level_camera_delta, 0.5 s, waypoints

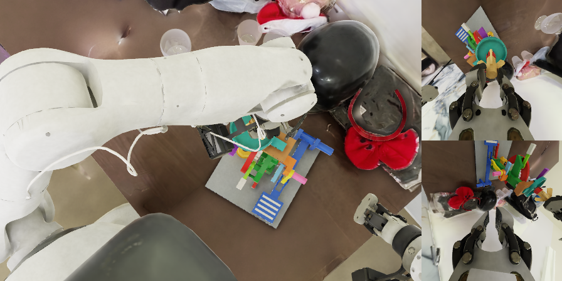R 293 962 42, -35 78 52, -81 -53 26, 13. L 89 917 205, -4 100 0, -40 -2 92, 22. Camera 1264, 0 98 17, 100 0 0

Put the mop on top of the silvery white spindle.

R500500500500500500499 L499500501500456501478
